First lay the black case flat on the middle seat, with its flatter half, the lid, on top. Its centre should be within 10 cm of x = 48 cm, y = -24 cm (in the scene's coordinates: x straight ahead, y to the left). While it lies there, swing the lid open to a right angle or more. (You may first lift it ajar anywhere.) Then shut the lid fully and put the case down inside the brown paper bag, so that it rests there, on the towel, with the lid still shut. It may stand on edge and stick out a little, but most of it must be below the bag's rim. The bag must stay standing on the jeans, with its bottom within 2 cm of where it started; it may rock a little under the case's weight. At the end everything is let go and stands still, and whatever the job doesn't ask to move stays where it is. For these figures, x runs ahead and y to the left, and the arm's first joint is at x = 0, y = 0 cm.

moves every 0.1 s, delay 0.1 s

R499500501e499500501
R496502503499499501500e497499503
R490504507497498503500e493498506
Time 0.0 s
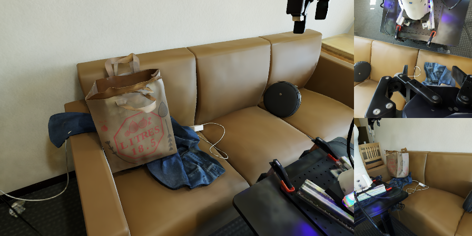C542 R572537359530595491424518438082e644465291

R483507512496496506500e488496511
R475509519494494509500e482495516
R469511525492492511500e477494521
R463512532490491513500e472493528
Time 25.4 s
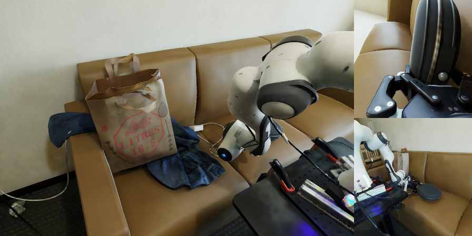C542 R611689439562525574500595468075e567561352

R500498499
R500498499
R500498499
R500498499
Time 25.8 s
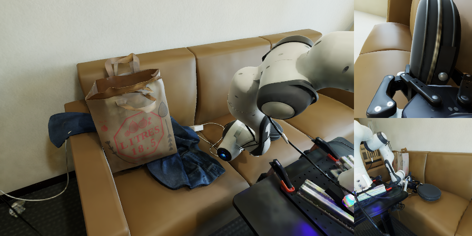C542 R611689439562525574500595469075e567561352

R500498499
R500498499
R500498499500499500514
R500498499500499500507
R500498499500500500507
hold
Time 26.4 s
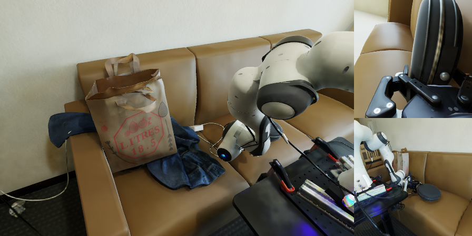C542 R611688439562524574500595469081e567561351

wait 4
R500502500
R500502500
R500503500
R494506496499500502500
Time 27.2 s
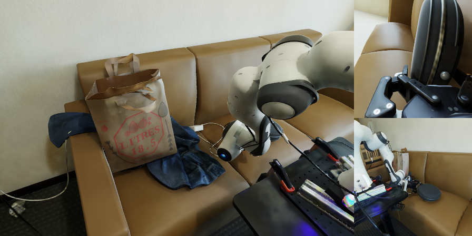C542 R611688439562524574500595469082e566561351

R489510493500501503500
R483513490500502504500
R479515488500502505500
R474514486500503504500e504502506
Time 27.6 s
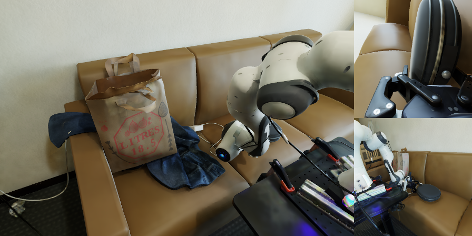C542 R609690437563526573497595468082e566561351

R473511485501504502500e504502506
R473506484502505501500
R477503486502506500500
R482502490501506499500
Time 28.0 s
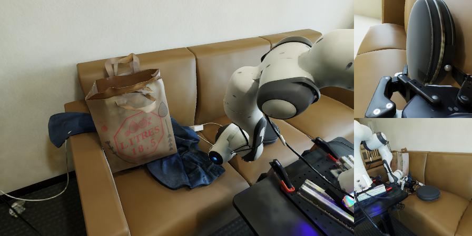C542 R601692431563529572493595469082e566560350

R486500492501509498500
R489499494501511498500
R491500495501511498500e511506516
R494498498501514498500e514508520
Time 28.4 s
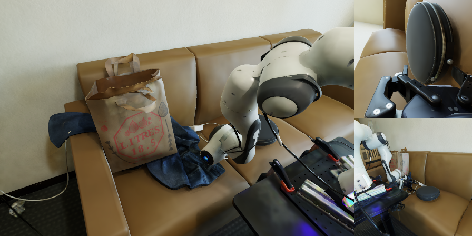C542 R596690429568527568491595471082e566560350

R497496500501518498500
R499496502501518498500
R498497502500516498500
R499502501500511498500
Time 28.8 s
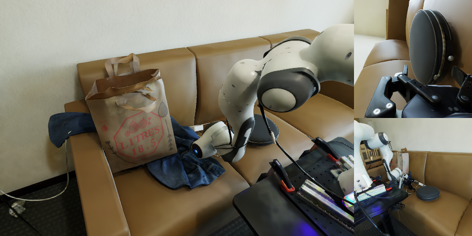C542 R594687428578525558489596474082e568560354

R501505499500507498500
R502508498500504499500
R503509497
R503509498
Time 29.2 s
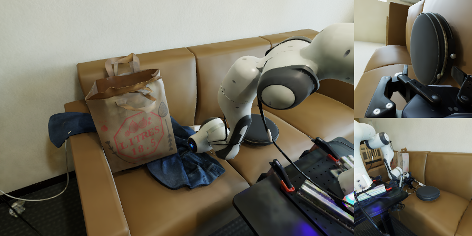C542 R594686429581525553487596475082e569560356

R503509498
R502508500
R500506502
R498503503
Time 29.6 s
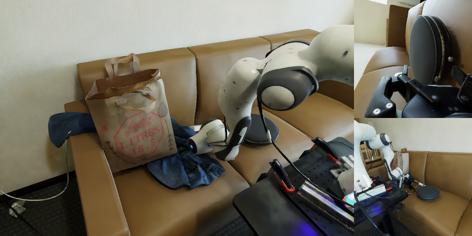C542 R595688428582524552487596475082e570562356

R497501502
R497499501
R498499500
hold
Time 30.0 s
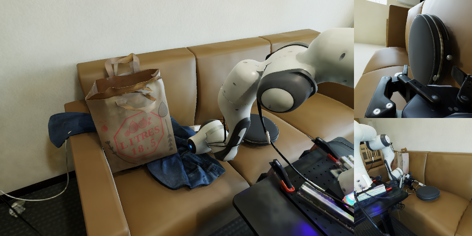C542 R594688428582524551487596475082e570563357

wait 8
R505500505
R510501511
R514501516499499501500
R517503520
R517504520
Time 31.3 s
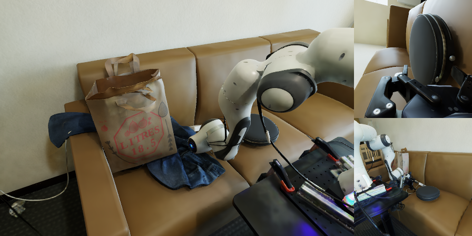C542 R596688430583524551488596475082e571563357

R517504518
R515504516
R514504515
R509504511499498502500e506497509
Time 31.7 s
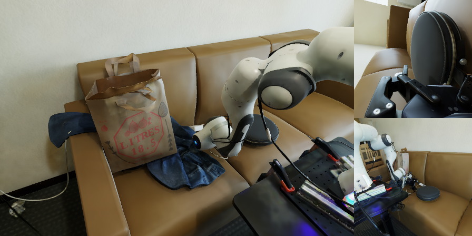C542 R602688434583524551488596475082e573563360

R505504508499498502500e505497508
R502504506499498503500
R501503504
R500498504
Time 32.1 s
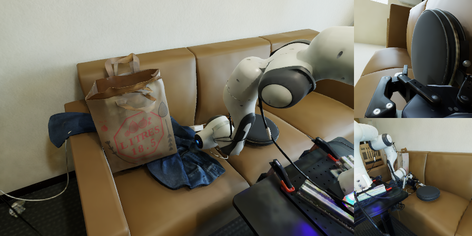C542 R603688436583524551489596474082e574563361

R499493504
R501487504501500504500
R502481503501501506500
R504477503502501508500
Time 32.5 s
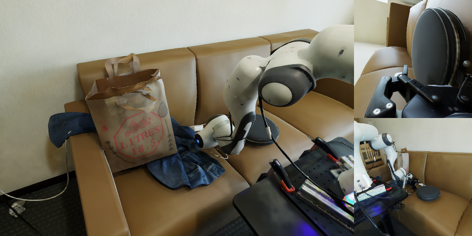C542 R603687436582524552488596474082e574562362

R505473503503501509500
R507469503503501511500
R509466502504501511500
R513461502504501513500
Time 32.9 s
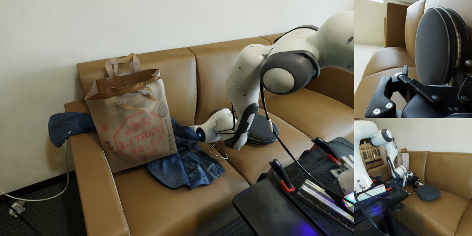C542 R603682438581529551482595476082e573553363

R515458501504502514500
R519456500503502516500
R521455499502503517500
R521459498502503516500
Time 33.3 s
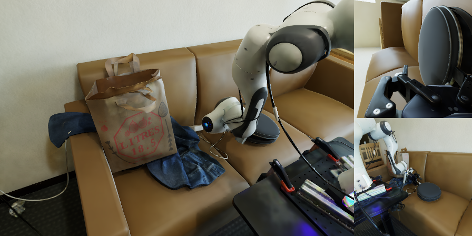C542 R606673440577536552470593479082e574540365

R521464497501503514500
R512480494501502509500
R503495492501502504500
R495507492
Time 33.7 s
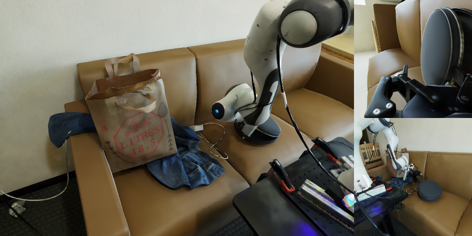C542 R610665440574544551461590479082e577527366

R491515493502500499500
R489518494502500498500
R488520497503500496500
R487521499504501496500
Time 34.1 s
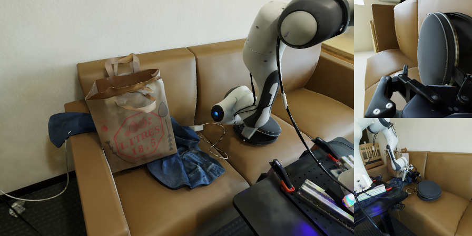C542 R609668437574545550461589478082e576528366

R486522501504501495500
R493519513504500496500
R499515525503500496500
R507507534503501498500
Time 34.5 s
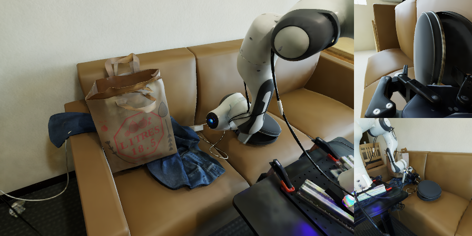C542 R606673437575541551464591479082e575535366

R512501539502503499500
R520485535501506505500
R524471528500509510500
R529460520498511516500
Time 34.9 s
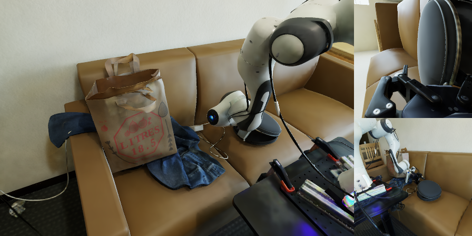C542 R610672446576540551464592483082e577537369

R532450513497513520500
R539447506495514523500
R545447501493514524500
R547454497492513523500
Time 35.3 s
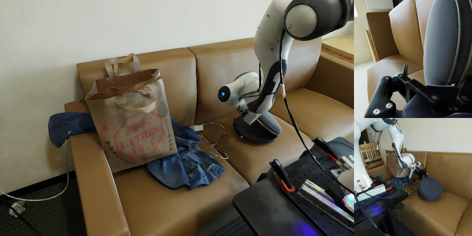C542 R620662453574553542447584487082e587523374

R546461495492512521500
R538469494493510518500
R535476495493509517500
R535480496492508517500
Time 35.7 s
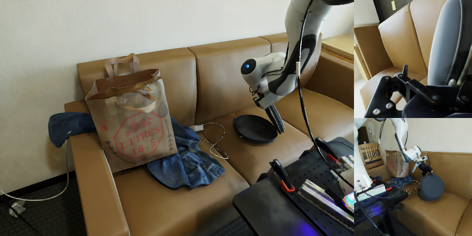C542 R635651455566569529431571489082e602508377

R532483498493507516500
R535485500492506516500
R537488501492506517500
R533490501492505516500
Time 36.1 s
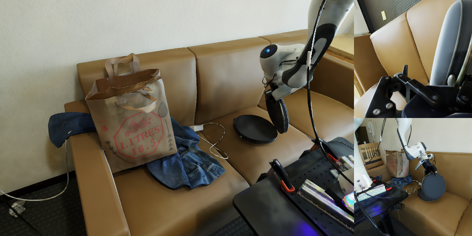C542 R647648455558580519421560490082e615501379

R535493502494504517500
R536496503495504518500
R533497504496503517500
R530500504498502515500
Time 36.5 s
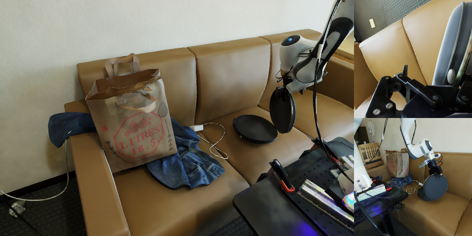C542 R659648455546589509412546490082e629499381

R525501506499502513500
R520501507500501511500
R515501508500501510500
R512501509501501508500
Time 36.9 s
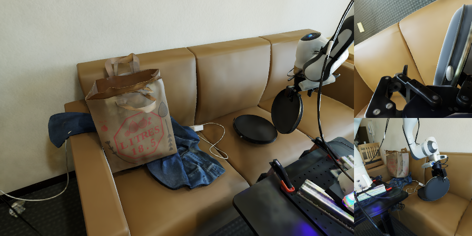C542 R669649454535594506407535491082e641499381

R507501509501501506500
R506502510501501505500
R505503510501500504500
R507504510501500505500
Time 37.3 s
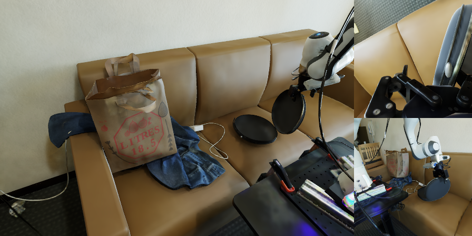C542 R672649454530595505405530492082e647499380

R509505509501501505500
R510506509501501505500
R509505509501501504500
R505505510502501503500
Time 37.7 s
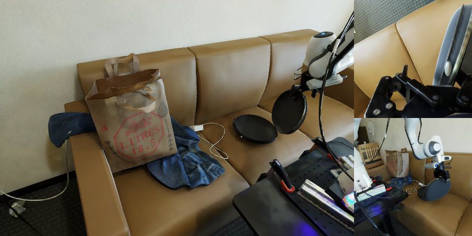C542 R674650454527596504404527492082e650499380

R502504510
R500503510
R500503509
R500503509
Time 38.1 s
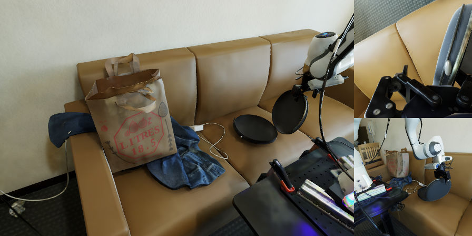C542 R675650455526597504404526492082e651500380

R500503508
R501503505
R501502503
hold
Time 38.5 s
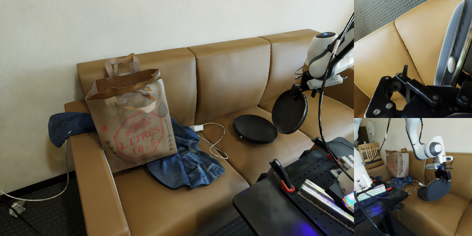C542 R675650457525597505403525493082e652501380

hold
hold
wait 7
R488499499500500498500
R475499500500500497500
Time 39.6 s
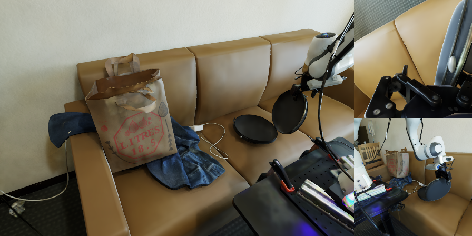C542 R675651457524597506403525493082e651501381

R462499500501501495500
R453499499501503493500
R457499496501503491500
R459498493500502489500
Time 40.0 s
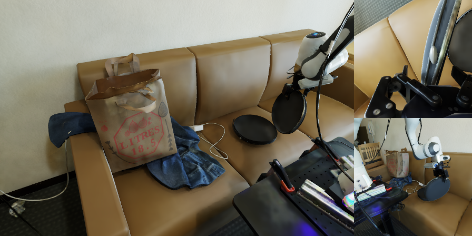C542 R663651459525596507404526493082e645501382

R462496492500502487500
R465495491501501487500
R464496491503500486500
R463498491506499486500
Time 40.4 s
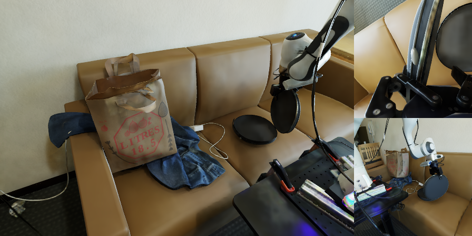C542 R649651459533594508406533492082e633501382

R465500490507498486500
R464504490507497486500
R465508490507496486500
R467510492507496486500
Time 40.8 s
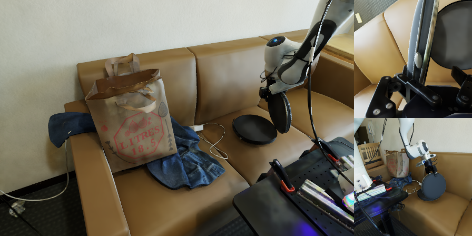C542 R635652457541590515410543490082e620502381

R469514492507495486500
R469518494508493486500
R471519497508493486500
R472522495508492486500
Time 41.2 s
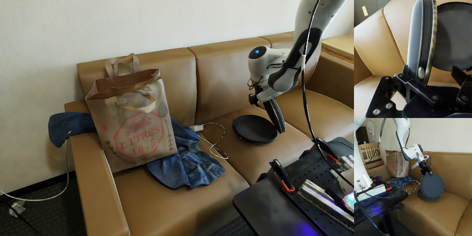C542 R623656453549585522416552485082e607506379

R473523494507492486500
R476523493507491486500
R478525491506491486500
R479527490506490486500
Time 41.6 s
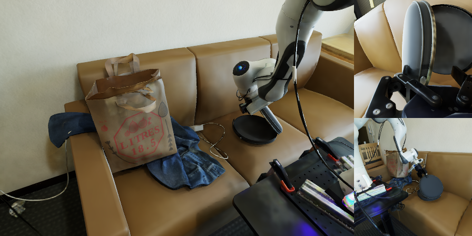C542 R612664447555579529423561479082e595513376

R481527491505490487500
R483530490505490487500
R485533490504490487500
R489528493504491489500
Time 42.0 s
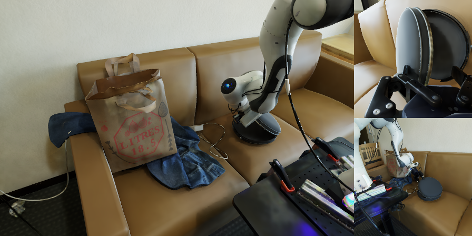C542 R606673441559573534433568472082e586521373

R491530493504491488500
R493531493504491488500
R494532494504491486500
R495533495504492486500
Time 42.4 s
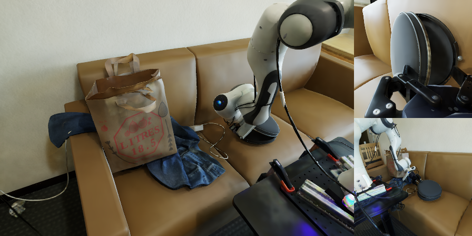C542 R603682436563567538442574466082e580531371

R497524500504493489500
R498521504504495489500
R499518508504496488500
R498515509503497489500
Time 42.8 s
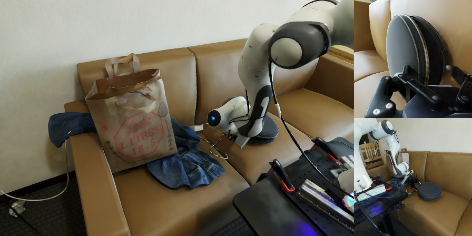C542 R602691432568560542452579463082e577542368

R499515508503498489500
R500514507504498489500
R500512506504498489500
R500510506504498490500
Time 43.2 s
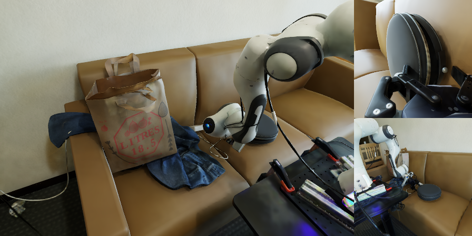C542 R602695433572554543459583463082e576550368

R499507505504498492500
R499506506504498492500
R499505506504499492500
R499505505504499491500
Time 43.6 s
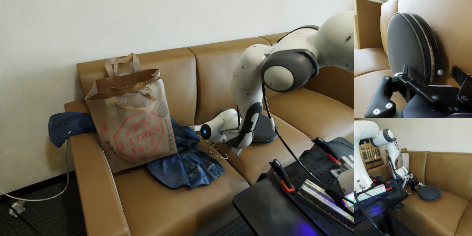C542 R602698433575549545465586463082e576556366

R499503505504499493500
R498501505503498495500
R499499505503499496500
R499496505503499497500
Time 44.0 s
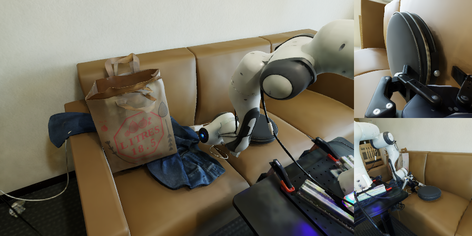C542 R602700433576546545468588464082e576560365

R499495505503499497500
R500495504503499497500
R499496504503499497500
R499498503
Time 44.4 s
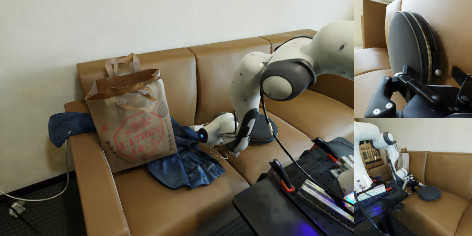C542 R602700434577544546470589465082e576561365

R500499502
hold
R501499501
hold
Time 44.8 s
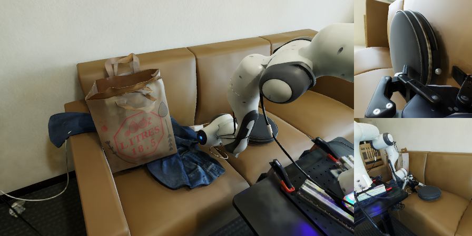C542 R601699434577542547472590466082e576562364

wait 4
R505499501500500499500
R511499502500500498500
R514499504
R516500505499499498500
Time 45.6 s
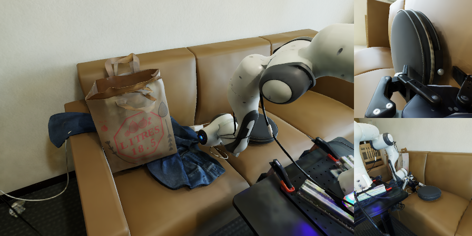C542 R603699435578541548472590467082e576563364

R512500503
R511501504
R509501504
R509502505
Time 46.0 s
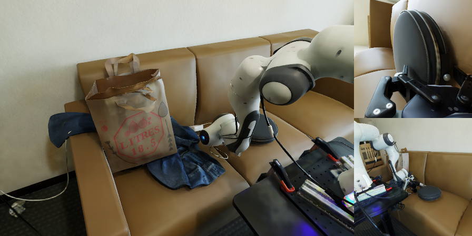C542 R606698436578539548474591467082e576563364

R509503505e510498512
R510504505e511498513
R511504506
R508504504
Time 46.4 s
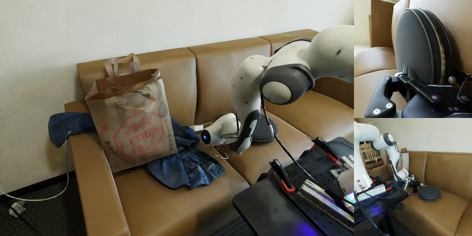C542 R608698438578539549475591467082e577563365

R505503502
R503503502
R502503501
R502503501
R502503501
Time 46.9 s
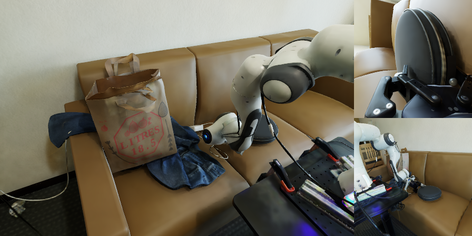C542 R609698439579539548475591467082e578563366

R502502501498500501460
R502501501499501501460
R500500500499501501460
R499500500500501501460
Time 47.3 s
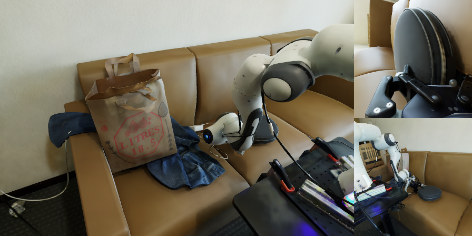C542 R610699439578540548475591466080e579563367

R499500500500500501460
hold
hold
hold
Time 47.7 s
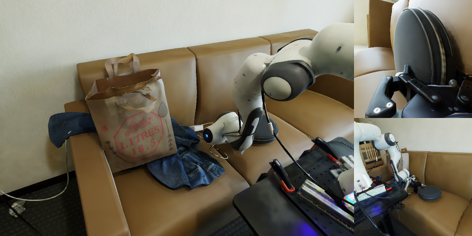C542 R610699439578540548475591466080e579563368

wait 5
R500493499497501503490
R499487499494501507490
R498476499489502512490
R497466498485503516490
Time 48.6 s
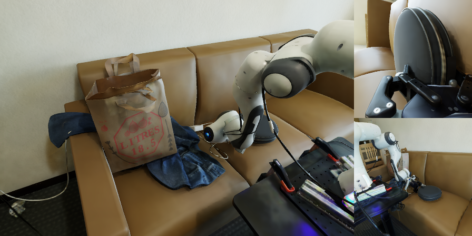C542 R610698439577543547472589464080e580559369

R496457497482504518490
R494450494479504520490
R492441489478503520490
R490433484478503520490
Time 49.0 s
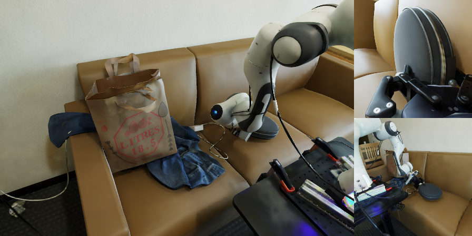C542 R609689442569563537455576454079e586541376

R489424480479503519490
R489418478479503519460
R488412480481505518460
R493432483486504512460
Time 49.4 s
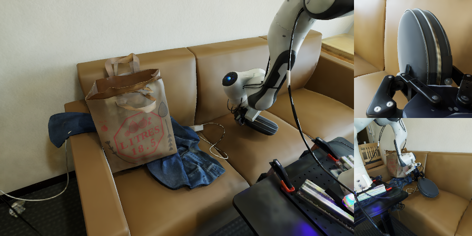C542 R605671440553582520439554443075e599517380

R492432485488505512460
R487433486489508513460
R480428487489511515460
R475421492491514515490
